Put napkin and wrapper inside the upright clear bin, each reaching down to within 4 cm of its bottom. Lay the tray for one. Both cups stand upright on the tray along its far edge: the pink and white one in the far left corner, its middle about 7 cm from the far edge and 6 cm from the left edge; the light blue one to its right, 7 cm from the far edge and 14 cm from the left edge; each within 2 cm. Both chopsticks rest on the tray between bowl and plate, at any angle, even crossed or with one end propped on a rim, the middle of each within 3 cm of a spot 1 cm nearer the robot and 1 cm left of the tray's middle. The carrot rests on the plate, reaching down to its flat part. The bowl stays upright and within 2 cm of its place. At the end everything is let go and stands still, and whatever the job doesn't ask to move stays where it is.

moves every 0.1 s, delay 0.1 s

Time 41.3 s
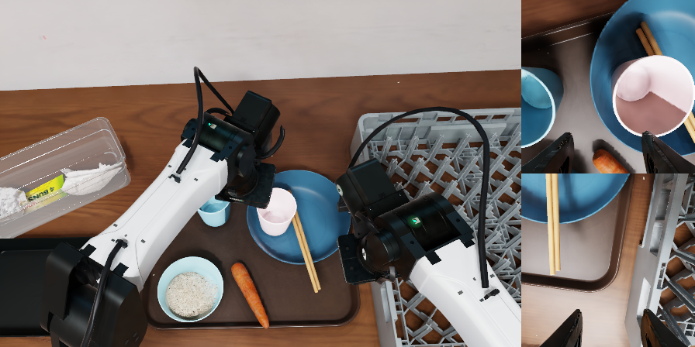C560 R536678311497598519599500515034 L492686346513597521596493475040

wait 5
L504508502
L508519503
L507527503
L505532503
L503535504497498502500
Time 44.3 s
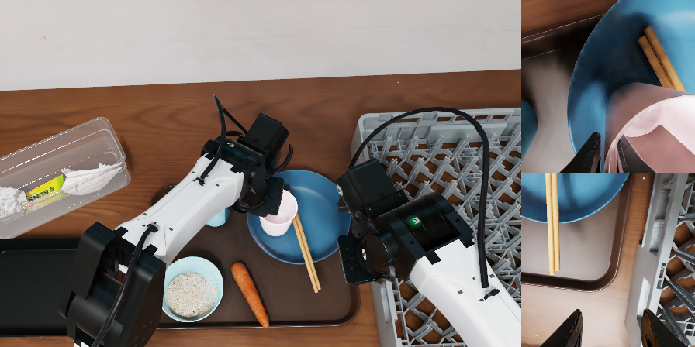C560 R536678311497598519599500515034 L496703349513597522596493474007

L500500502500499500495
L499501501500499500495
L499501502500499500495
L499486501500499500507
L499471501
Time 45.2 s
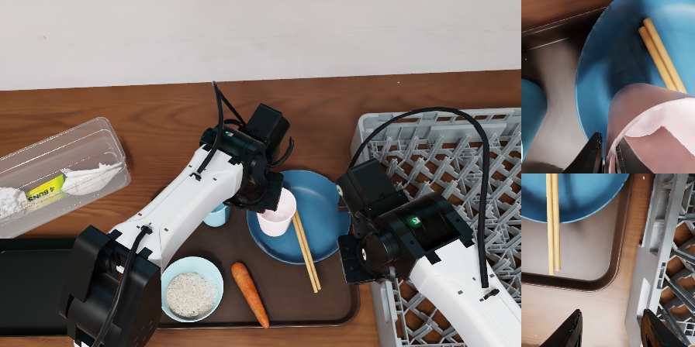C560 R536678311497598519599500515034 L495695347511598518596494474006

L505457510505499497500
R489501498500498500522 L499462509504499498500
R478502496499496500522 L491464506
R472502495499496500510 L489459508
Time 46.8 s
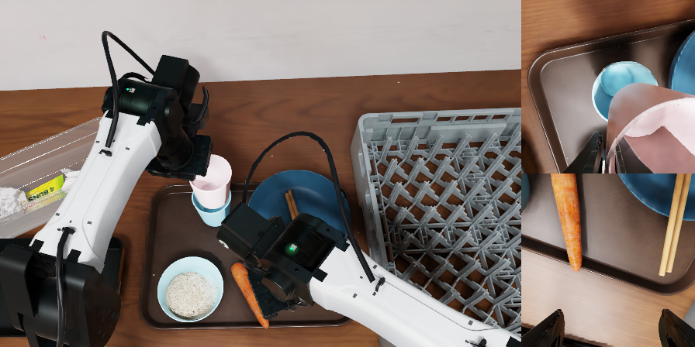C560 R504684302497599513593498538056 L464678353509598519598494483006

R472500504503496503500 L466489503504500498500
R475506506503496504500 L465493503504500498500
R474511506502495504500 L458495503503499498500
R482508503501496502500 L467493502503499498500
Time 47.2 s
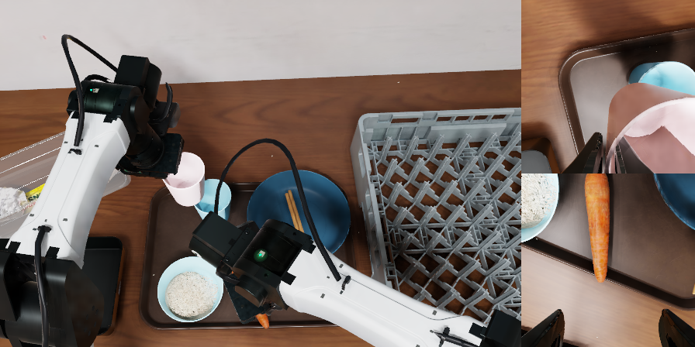C560 R496687303495599514591499542056 L452679355509598519599494485006

R489509501500497501500 L481500501504501498500
R492508501501497502500 L492507500504502498500
R494509501 L493510497502502498500
R496510500 L492508497502501498500
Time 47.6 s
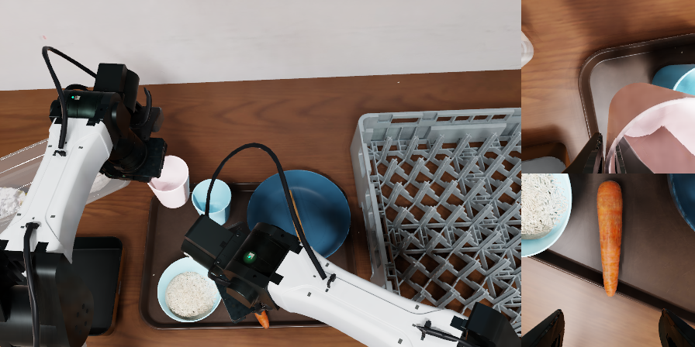C560 R493690303494599515590499543056 L447684356509598520599494485006

R496508500 L492503499503500498500
R496506500 L493499499503500498500
R497503500 L494496499504500498500
R496501500 L495495500504500498500
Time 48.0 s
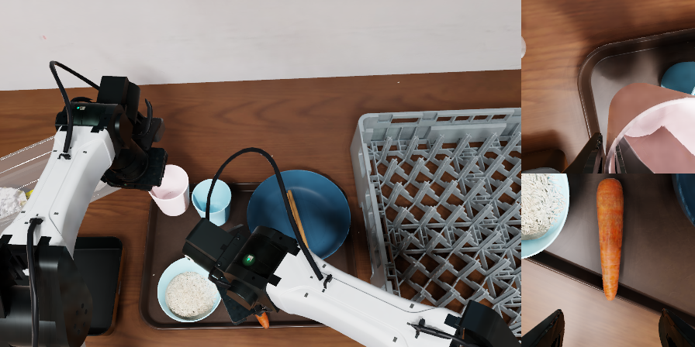C560 R493692303494599514590499544056 L446690355509598519599493485006

R496501500 L495494499504500498500
R496501500 L495494500504500498500
R496501500 L495494500504500498500
R496501500 L495491500503499498500
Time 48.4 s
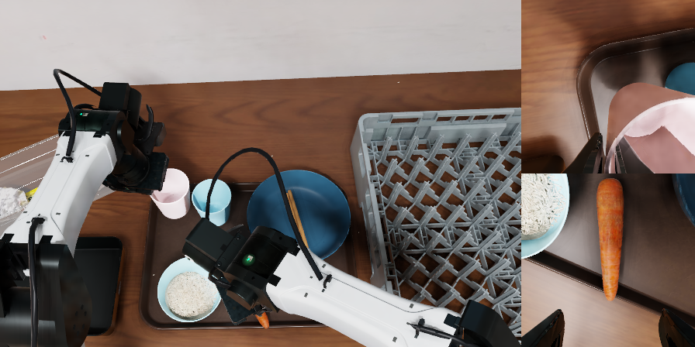C560 R493692303494599514590499544056 L446693355510598519599494484006

R496501500 L495488500503499498500
R497501500 L495486501504499498500
R498500499 L495487501504499498500
R498500499 L495487500503499498500
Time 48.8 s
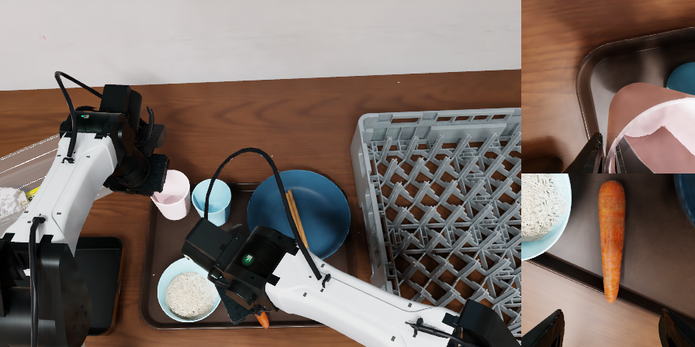C560 R492693304493599515590499545056 L446694355510598519599494484006

R498500499 L495486500503499498500
R498500499 L495486501504499498500
R498500499 L495486501504499498500
R498500499 L495486501503499498500
L495486501503499498500
L495486501504499498500
L495486501504499498500
L495486501503499498500
L495486501503499498500
R501513502505501502500 L494492501504499497500
R503526505509502504500 L493498502504498496500
R509534504511503503500 L492503500503498496500
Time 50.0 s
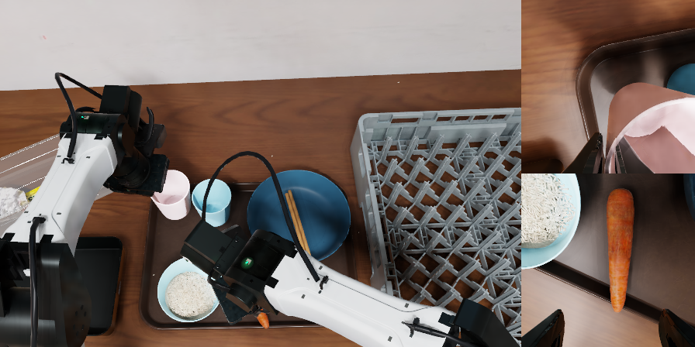C560 R490697304490598517589502546056 L445695355510597520599493484006

R512529507514504503500 L492505500503498496500
R509522510511504503500 L494505500503499497500
R508519510507504500500 L495505500503499498500
R504518512505503500500 L495504500502499498500
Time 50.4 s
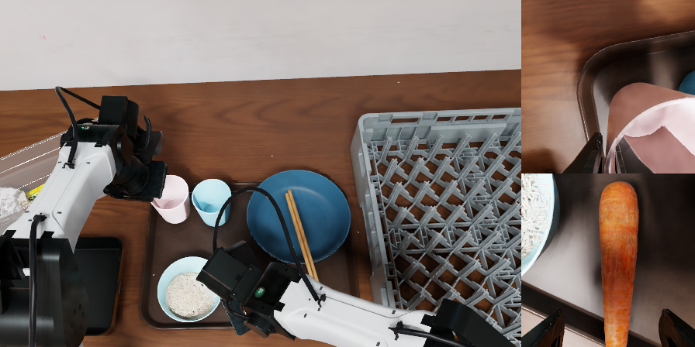C560 R491709305485595526589501546056 L444700355511597521599492486006

R503523513503503499500 L496503500
R506525510501502497500 L496503500
R507521510500502496500 L496505500
R508511509501503497495 L496502500501499498528
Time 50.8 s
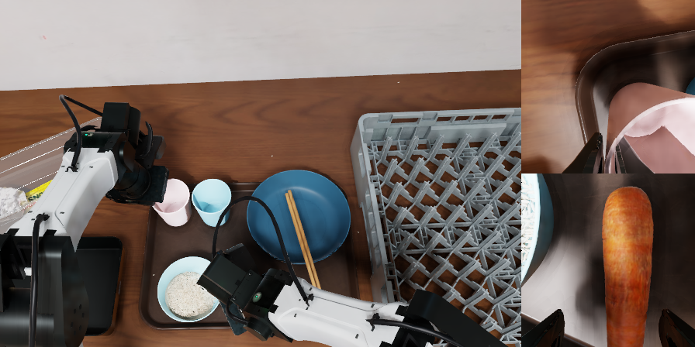C560 R489717307484595528589502546056 L444704355511597522599492485006

R507504508502503498495 L496499500501499498528
R506500507502503499494 L496498500501499498515
R507500507502503499494 L495497500
R507500507502503499494 L495496501
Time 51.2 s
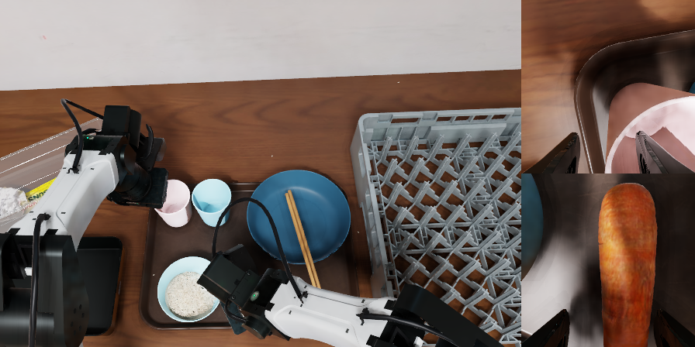C560 R489719308485595528589501546048 L444705355511597522599492485033

R508500506501503498494 L495496501
R508500506501503498494 L495496501
R508500506501503499494 L495496501
R508500506501503498494 L495496501
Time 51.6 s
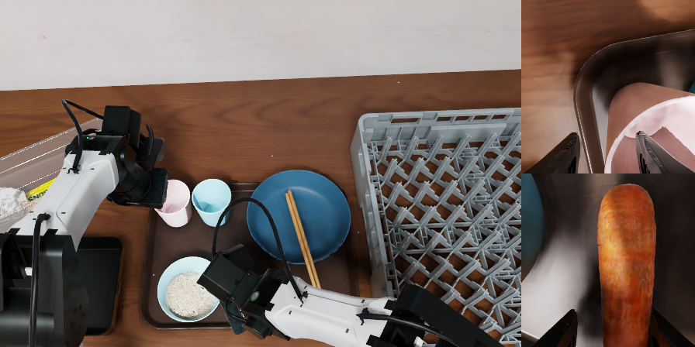C560 R489719308484595528589501545039 L444705355512597522599491486033

R508500506501503498494 L496496501
R507499506501502499494 L499496500
R507499506501502499494 L500496500
R507500505501502499494 L500496500
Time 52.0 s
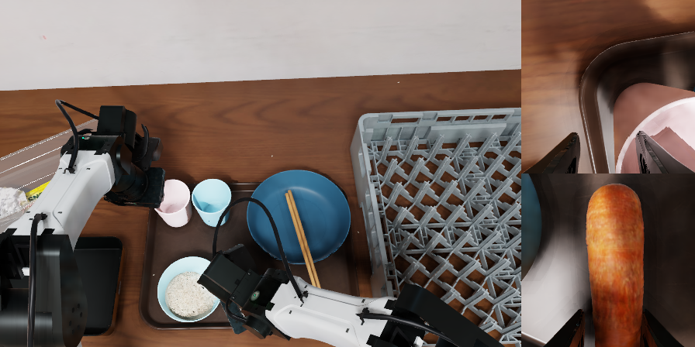C560 R489719308485595528589501545030 L443705355513597522599490487033

R507500505501502499494 L500496500
R506500505501503499494 L500496501
R506499505501503499494 L500496501
R506499505501503499495 L500496501
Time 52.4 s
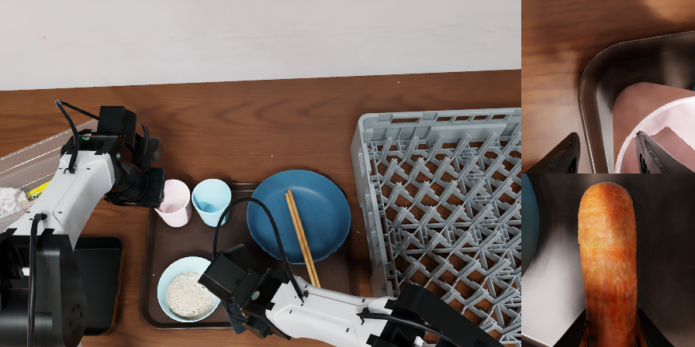C560 R490719308485595528589501545024 L443705355513597522599490487033

R506499505501502499495 L500496501
R506481505501502499507 L500480499
R505464504 L500465497501501501500
R502440506503502501500 L499445496502502501500
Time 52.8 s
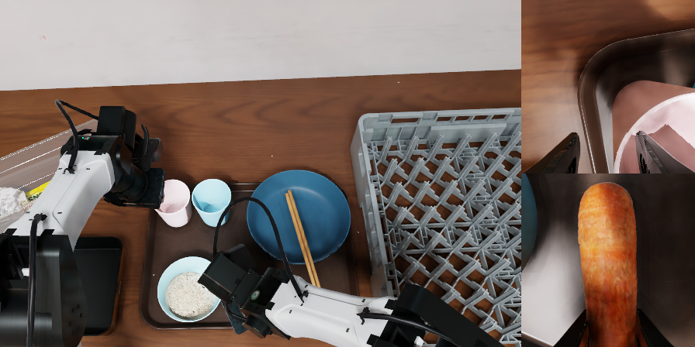C560 R491718307488596526589499546024 L443704353513597520599490487033

R492420511506502505500 L498430501506502502500
R487431516508502508500 L499445506508502501500
R495444522508503508500 L493462497512499502500
R510455524505505504500 L487478483512496502500
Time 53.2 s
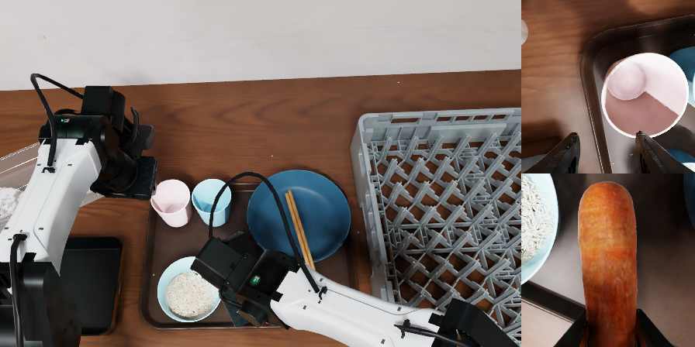C560 R491702307488596526589499546024 L443688351513597522598491485033

R515455525504505503500 L484484473511494503500
R517460534506507506500 L481488469511493503500
R521470538506507506500 L480493468511492503500
R527480539505507504500 L477498465510491503500
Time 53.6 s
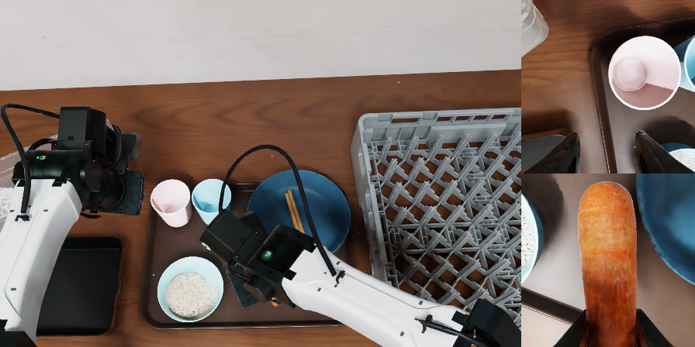C560 R496695314491596526591498540024 L440682342511592537599494487033

R519482531505505504500 L482499475507493502500
R518482531505504504500 L482499475507493502500
R520483534505505504500 L481500473508492502500
R526484540505507503500 L479499466509492502500
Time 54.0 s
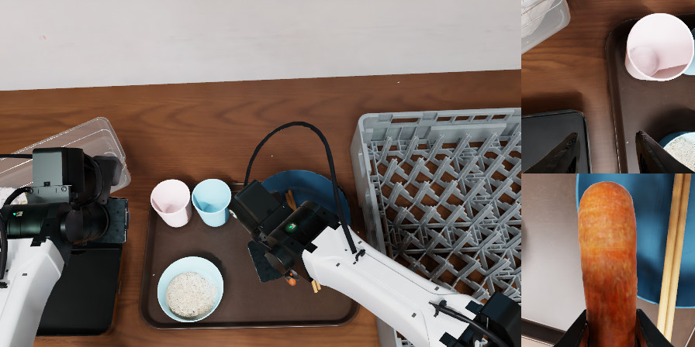C560 R504695322492596527594498534024 L435681332507588548600496492033

R519486533504505503500 L484497476508493502500
R519489532503505502500 L485498479507494502500
R521491535503505502500 L485502479506494502500
R526491540504507502500 L483502475507494502500
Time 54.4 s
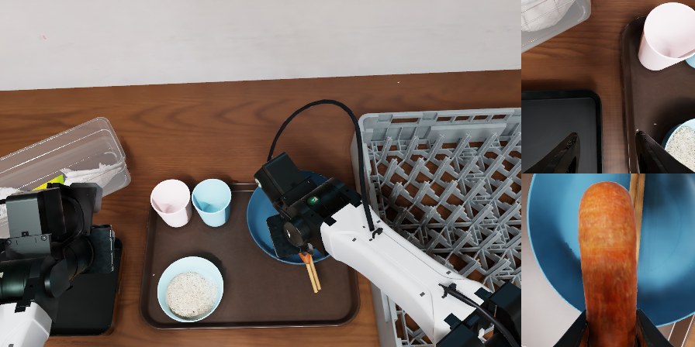C560 R512694331493596528596499528024 L430679323503582558600498499033

R521490533504505502500 L488500482505496502500
R517496527504504502500 L491500487504498501500
R514500525504503502500 L494503490502499501500
R514503523503504501500 L495504490501499500500
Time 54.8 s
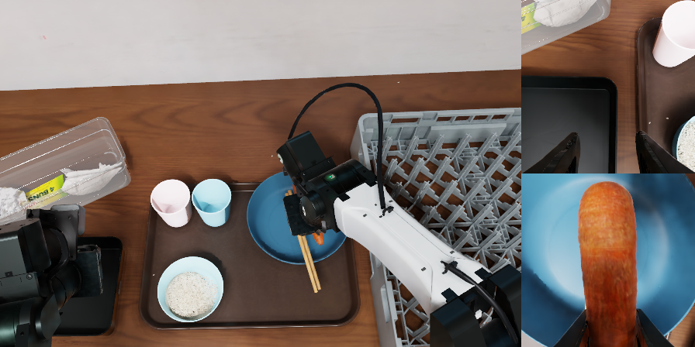C560 R518695340494595530597499522024 L426678317498577564600500504033

R514505519501504501500 L497502493501499500500
R512502516502503501500 L497502494501500500500
R509501513502502501500 L499503496
R506501509 L500504498
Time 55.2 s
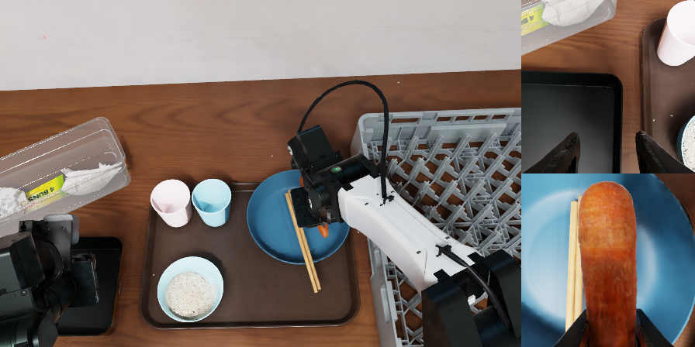C560 R521699345495595530598499520024 L425678314496575566600500505033

R505504506 L500504500
R506506505 L500504500
R507508503 L500504500
R507509502 L500504500
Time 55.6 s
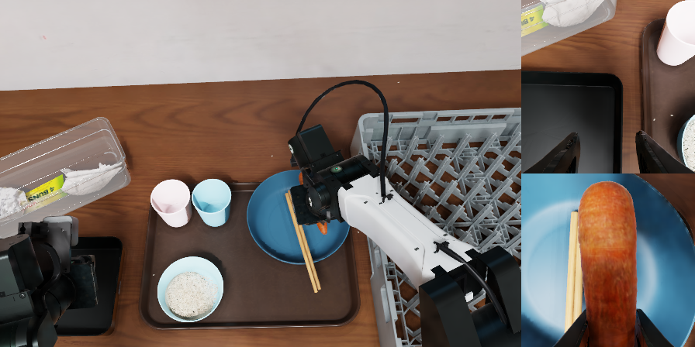C560 R521700347494595532598500520024 L425678314497574567600500505033

R507506501 L500504500
R507503501 L500504500
R507501502 L500504500
R507500502 L500504500
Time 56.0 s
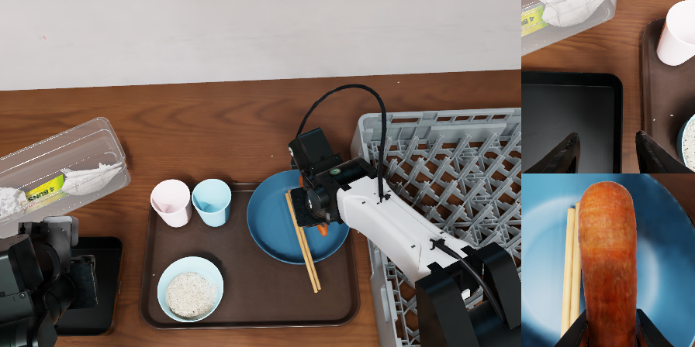C560 R521702346494595531598500520024 L425678314497574567600500505033

R507500502 L500504500
R507500502 L500502500
R507500502
R507500502
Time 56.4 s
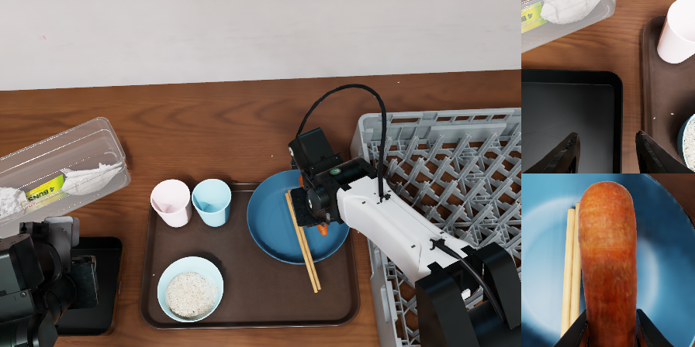C560 R521702346494595531598500520024 L425679314497575566600500505033

R507500502
R507500502
R507500502
R505500501
R503500500
hold
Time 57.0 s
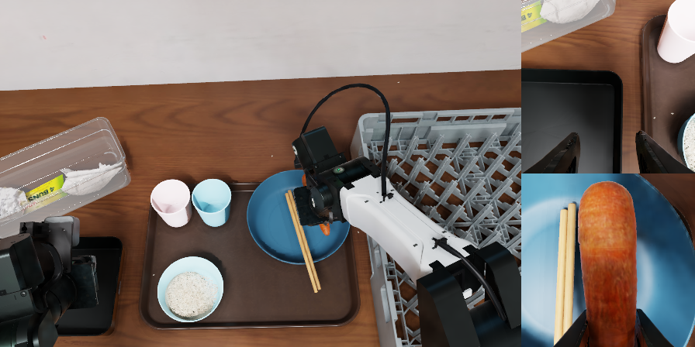C560 R522702347494595531598500519024 L425679314497575566600500505033

hold
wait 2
R502511503501501500500
R502522505
R503532502
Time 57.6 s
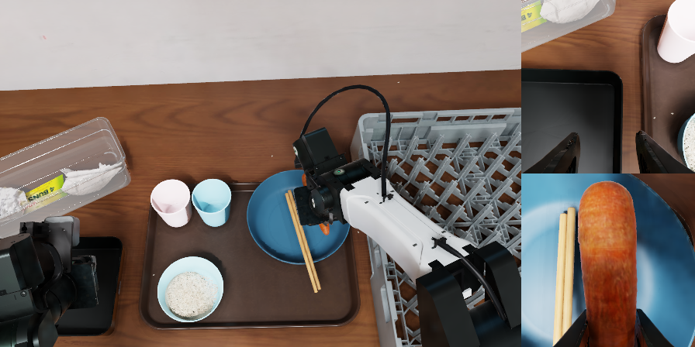C560 R522704348493594533598500519024 L425679314497575566600500505033

R502537498
R502532497
R501526497
R500515498500500499514
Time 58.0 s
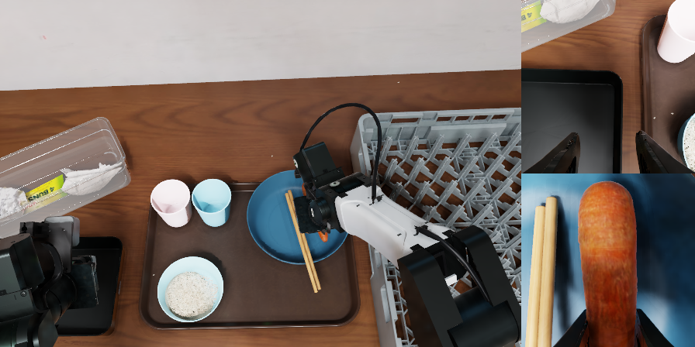C560 R523715348494594533598500518024 L425679314497575566600500505033

R500507498500500499511
R500503498499500499505
R500502499
R500502499
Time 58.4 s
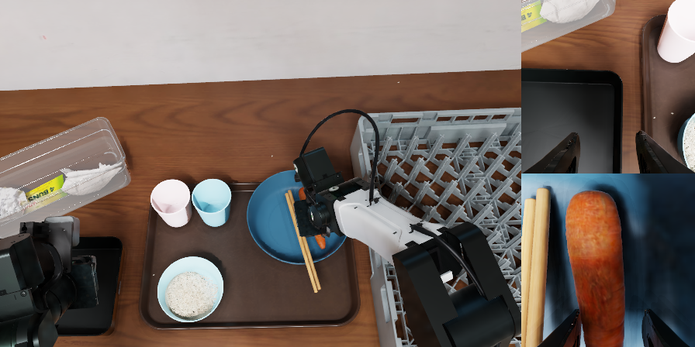C560 R523717348494594533598500518036 L425679314497575566600500505033

R500502499
R500486499
R500470499
R497447503
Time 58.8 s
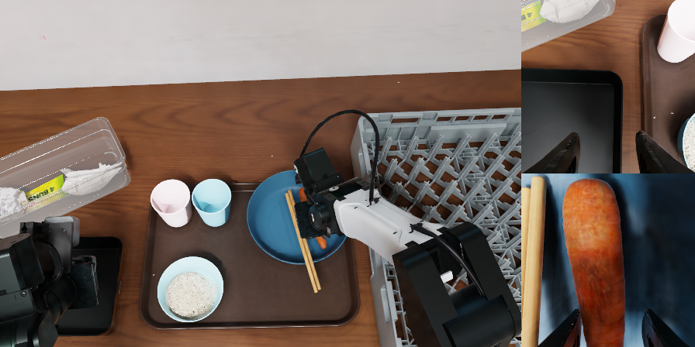C560 R524717346495596529598499518036 L425679314497575566600500505033

R493424513507500503500
R487416507506500503505
R482420496503500503505
R477441484497500502500
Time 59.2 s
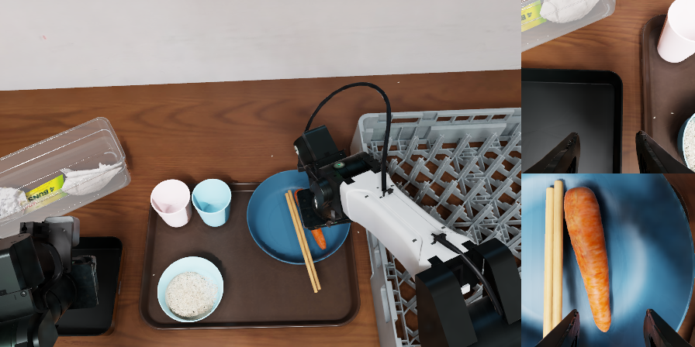C560 R524701344498597524598498518039 L425679314497575566600500505033

R473458479495500502500
R474469480495501502500
R479484486495502502500
R482496491495502502500
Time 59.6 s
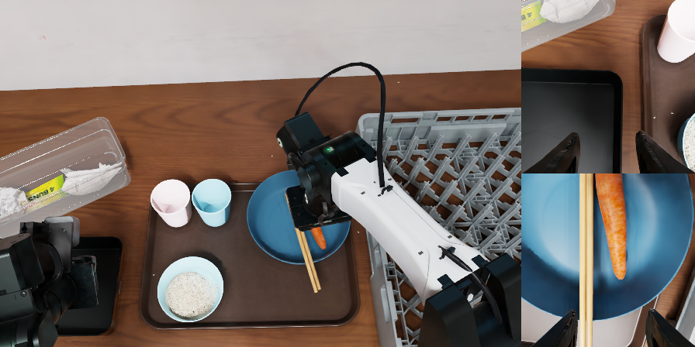C560 R520689336499599515598498520040 L425679314497575566600500505033

R485504492494502501500
R487505494494501501500
R489503498497501501500
R490501501
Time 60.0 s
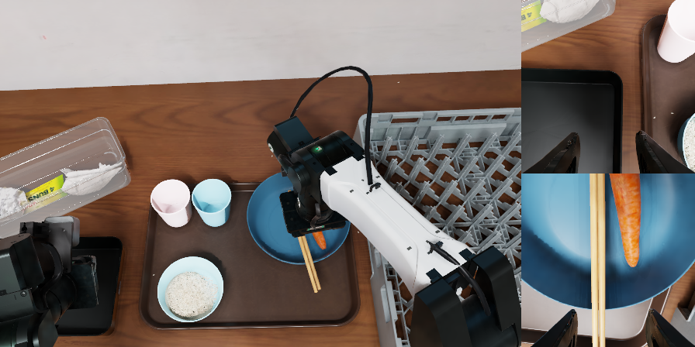C560 R518692333500600508598498519040 L425679314497575566600500505033

R491502502
R492505501
R492507500
R494508498
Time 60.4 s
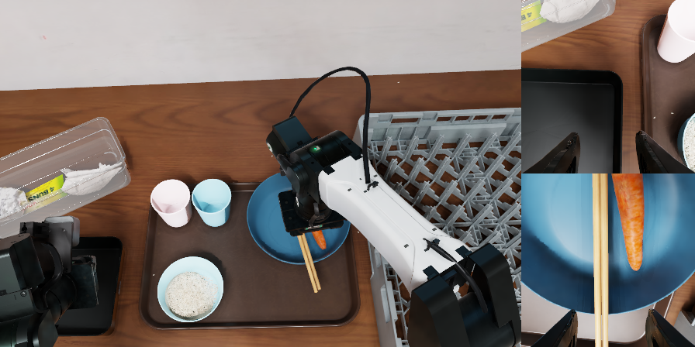C560 R517693334499600509598499518040 L425679314497575566600500505033

R495507496
R495506496
R495504496
R495504496
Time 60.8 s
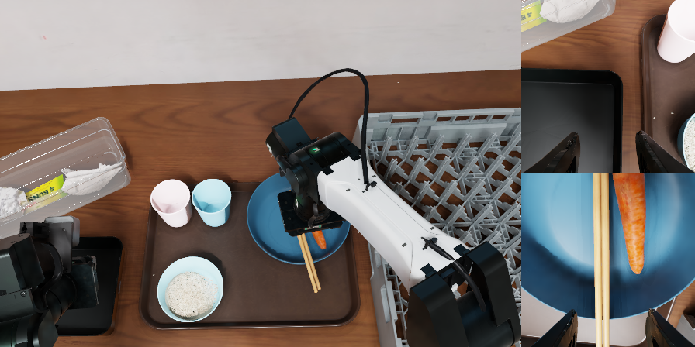C560 R517694334499600509598499518040 L425679314497575566600500505033

R495504496
R495504496
R495503496
R495503496
R496503496
R496502497
R496502497
R496502497
R497502497
R497502497
R497502497
R497501497
R497501497
R497501498
R498501498
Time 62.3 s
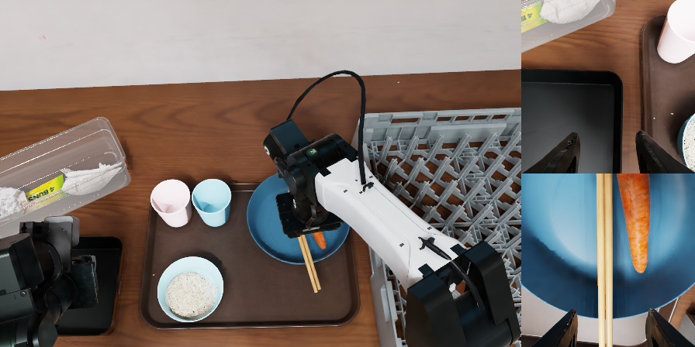C560 R516694334499600508598499518040 L425679314497575566600500505033

R498501498
R498501498
R498501498
R498501498
R498501498
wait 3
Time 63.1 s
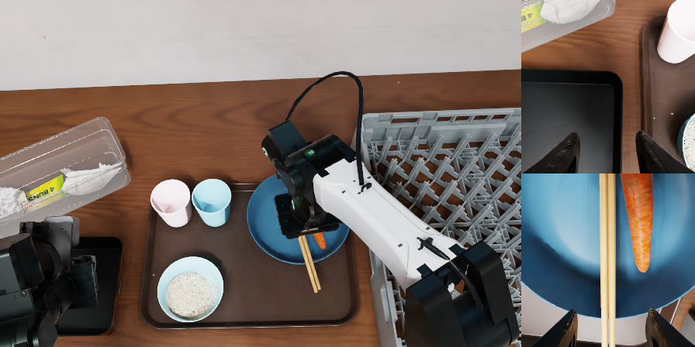C560 R515694333499600508598499518040 L425679314497575566600500505033

hold
R498513500499500500495
R497525501498500500495
R497532501498500499494
R499530500
R499526501
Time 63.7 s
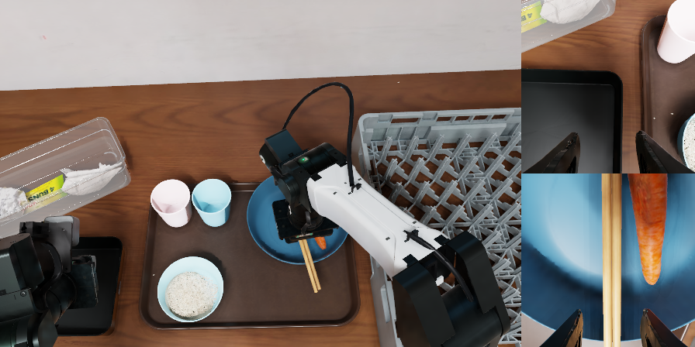C560 R514702334500600506598499518033 L425679314497575566600500505033

R500525502
R501524502
R501522501
R501513501500500500495
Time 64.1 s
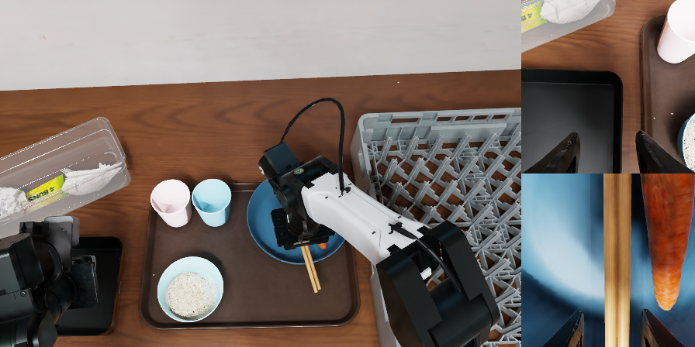C560 R514711334500600506598499518032 L425679314497575566600500505033

R501505501500500500495
R501500502501500500492
R500499503501500501492
R501499502501500500492
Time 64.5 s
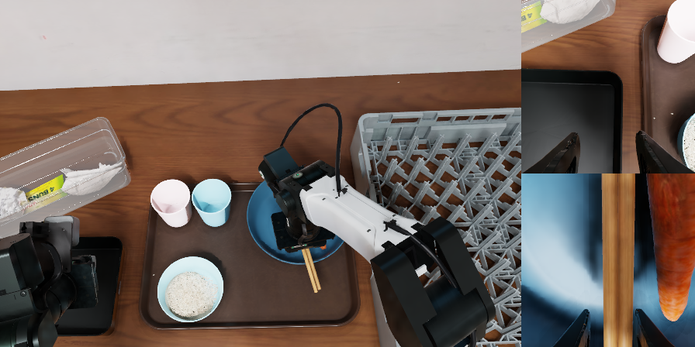C560 R514714334500600506598499518023 L425679314497575566600500505033

R501499502501500500492
R501499502501500500492
R501499502501500500494
R501499502501500500494
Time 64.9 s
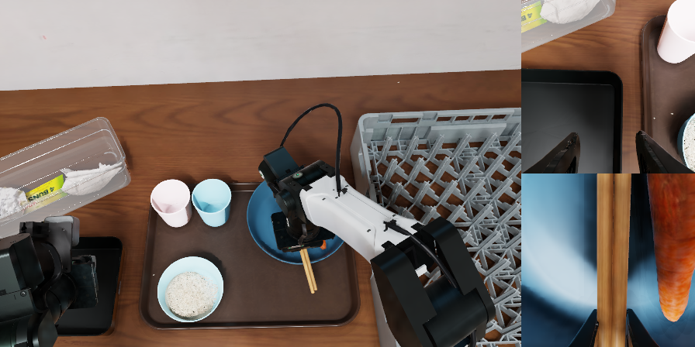C560 R514714334500600506598499518014 L425679314497575566600500505033

R501499502501500500495
R500499502501500501495
R500484502501500501506
R500469501
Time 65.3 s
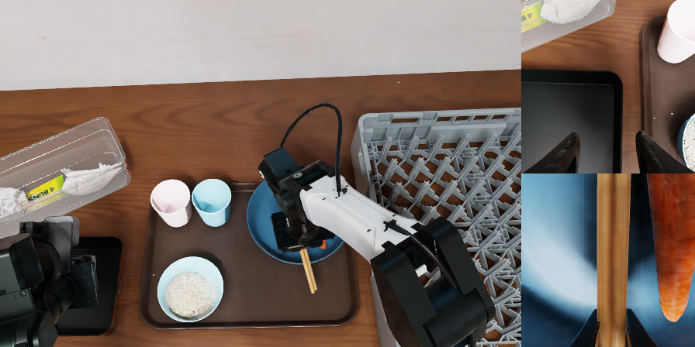C560 R514714334500600506598499518013 L425679314497575566600500505033

R499449504
R495430511506500503500
R485425514511501505500
R478429512513502505500
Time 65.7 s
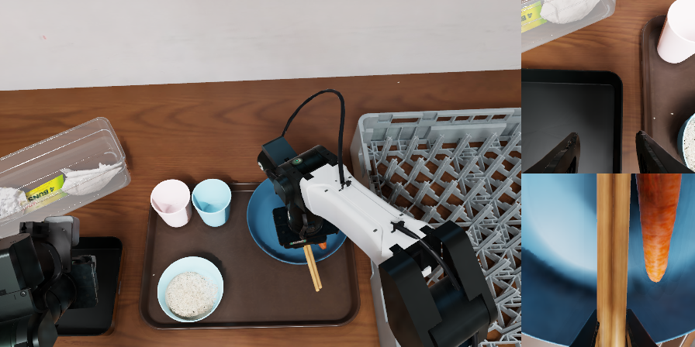C560 R515703332503600501598497518013 L425679314497575566600500505033

R467450506514505504500
R460467503516508503500
R462477501516510502500
R462479503517512502500
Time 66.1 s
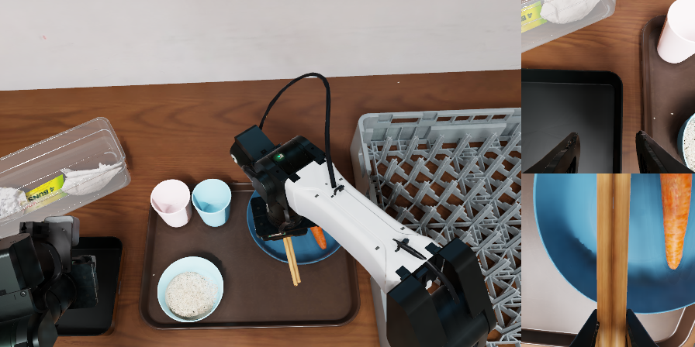C560 R504693331500600510599498516013 L425679314497575566600500505033

R463480505517514502500
R464481506517514502500
R476484508513511501500
R483495509510510500500
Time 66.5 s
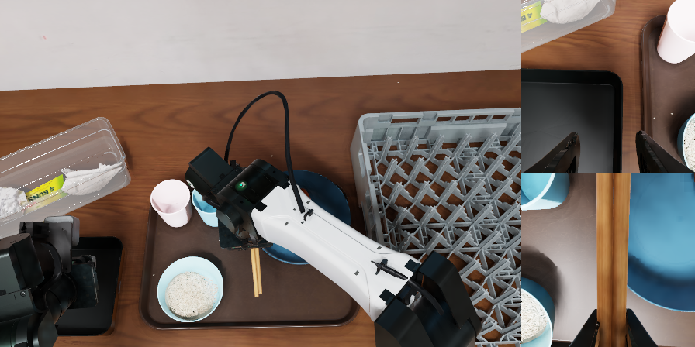C560 R491690329499597523600499508013 L425679314497575566600500505033

R486501510509509500500
R485503508509507500500
R487503505508506499500
R492503504506505499500
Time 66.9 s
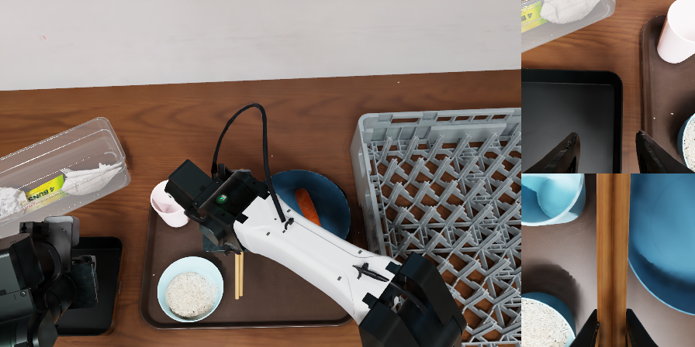C560 R486692329499596530600500502013 L425679314497575566600500505033

R498505505504504498500
R501506505503503498500
R502508503503502498500
R503509502502502498500
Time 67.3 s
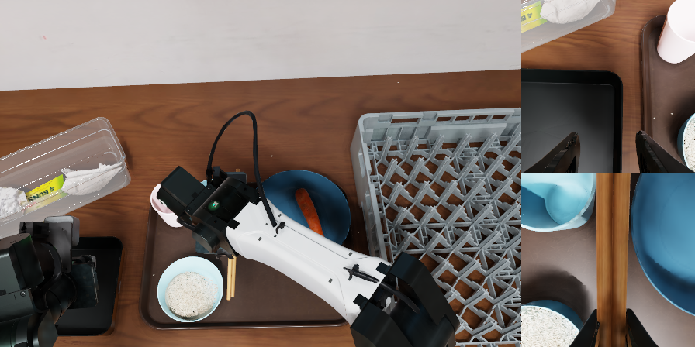C560 R483693330499595532600501499013 L425679314497575566600500505033

R503509501502501497500
R502506502502501498500
R502504502502501498500
R502502502
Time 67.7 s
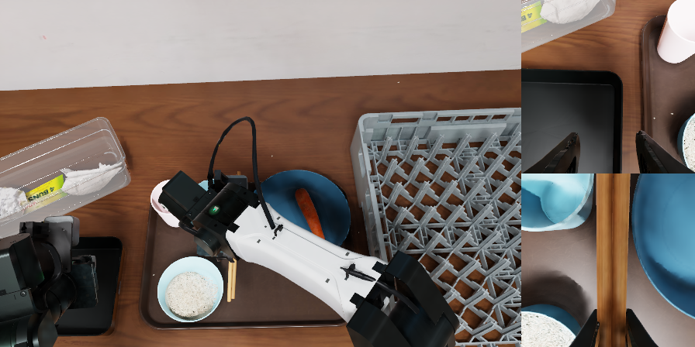C560 R484696330500594533600501499013 L425679314497575566600500505033

R502501502
R502501502
R502501502
R502501502
R502500501
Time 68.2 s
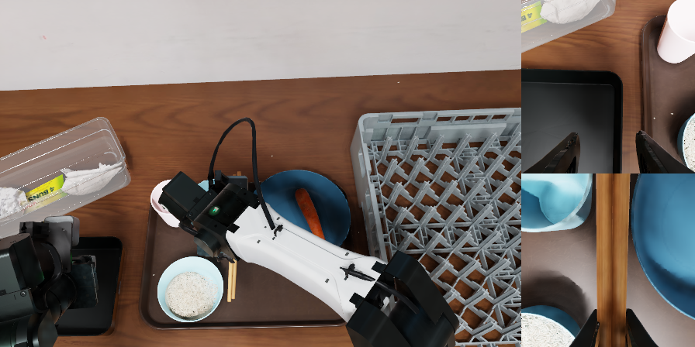C560 R484696330500594533600501498013 L425679314497575566600500505033

R501500501
hold
hold
R502512500499500499500
